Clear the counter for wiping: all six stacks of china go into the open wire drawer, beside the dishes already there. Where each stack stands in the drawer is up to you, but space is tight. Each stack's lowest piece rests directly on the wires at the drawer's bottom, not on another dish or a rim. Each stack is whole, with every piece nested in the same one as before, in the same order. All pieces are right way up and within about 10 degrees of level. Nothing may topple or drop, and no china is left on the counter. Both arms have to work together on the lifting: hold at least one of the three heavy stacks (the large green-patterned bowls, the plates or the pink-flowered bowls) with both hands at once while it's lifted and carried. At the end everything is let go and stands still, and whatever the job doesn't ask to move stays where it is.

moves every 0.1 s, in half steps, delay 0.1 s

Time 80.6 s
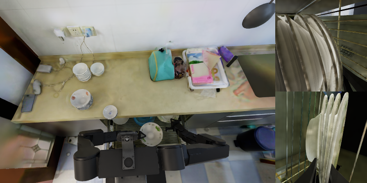C563 R571815339474560576483420558016e617722276 L508818301587550500450587501071e400756294

R518502523505500492490e498508496
R521502521505500492490e498506496
R521502518505500492490
R521502516503500492490
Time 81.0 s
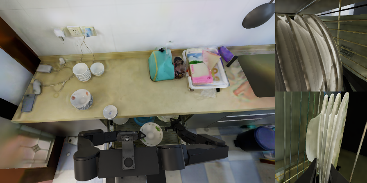C563 R571815340474559576483420557016e617723276 L508818301587550500450587501071e400756294

R521502516503500492490
R519502513
R515502511
R511500509
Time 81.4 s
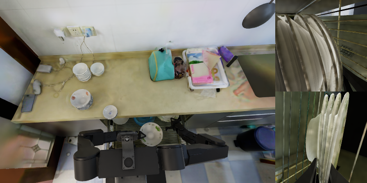C563 R572815341474559576481419556016e617723276 L508818301587550500450587501071e400756294

R506500504
hold
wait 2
R500500500500500500514
R500500500500500500506
